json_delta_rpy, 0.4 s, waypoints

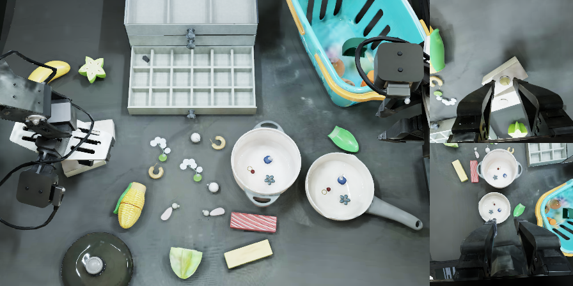R 18 -237 221, 3 43 -90, 100 -9 -1, 25. L 40 219 33, 0 0 -100, 21 98 0, 26. Camera -254 -2 850, 36 -1 -93, 0 -100 1

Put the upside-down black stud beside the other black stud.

{"right": {"position": {"x": 0.0, "y": -0.1, "z": -0.2}, "rotation": {"roll": -0.1, "pitch": 0.1, "yaw": 0.0}, "grip": 0.38}, "left": {"position": {"x": 2.1, "y": 1.0, "z": -3.1}, "rotation": {"roll": 0.1, "pitch": 0.0, "yaw": 0.1}, "grip": 0.15}}
